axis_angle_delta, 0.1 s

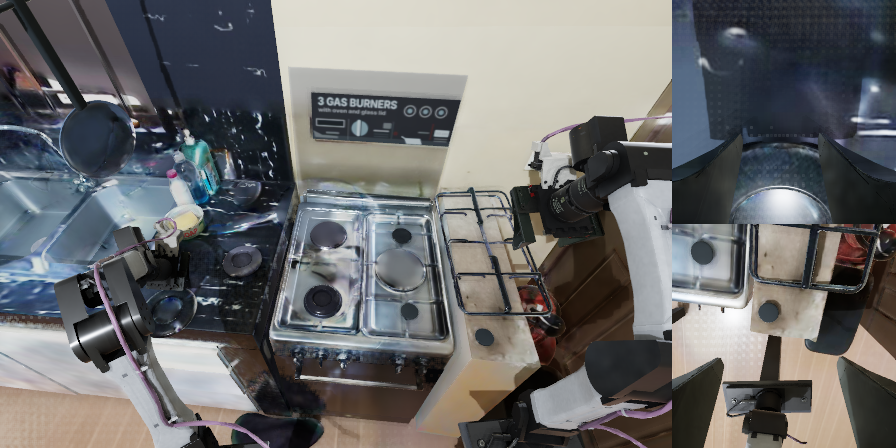R 273 -354 306, 43 0 -90, -1 -100 -1, 87. L 444 474 18, 56 -9 -82, -17 -99 -1, 56. Camera -114 51 821, 67 -3 -74, -8 -100 -3

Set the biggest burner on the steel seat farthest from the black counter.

right position: 0.0 0.0 0.0
left position: -0.7 -0.1 0.5; rotation: 0.54 0.75 0.38 0.3; gripper: 5.5
